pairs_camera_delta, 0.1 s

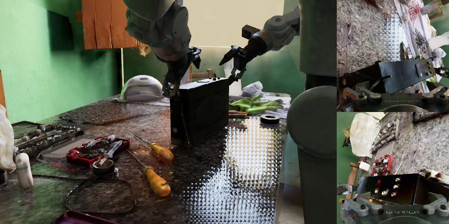R 165 -113 958, -74 60 -30, 17 60 78, 102. L 53 -73 798, 26 34 90, 50 -85 18, 102. Camera 304, 0 -97 -25

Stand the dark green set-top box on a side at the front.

R: position x=-3 y=-3 z=-17 rotation rx=-1.9 ry=-1.4 rz=+1.0 grip=-1 | L: position x=+11 y=-7 z=+5 rotation rx=+1.9 ry=+1.2 rz=-0.9
